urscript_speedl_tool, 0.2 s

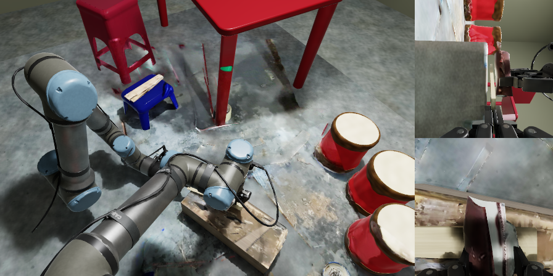R 82 893 374, -1 100 -2, 90 0 -43, 51. L -74 933 448, 89 -6 -45, -3 -100 6, 5. Camera 1034, 0 81 59, 100 0 0

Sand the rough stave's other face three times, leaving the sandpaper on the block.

speedl(in_tool([0.000, 0.000, 0.008, 0.00, 0.00, 0.00]), a=5) # right
rq_move(222) # right
speedl(in_tool([-0.002, -0.005, -0.002, -0.06, 0.03, -0.09]), a=5) # left
rq_move(254) # left
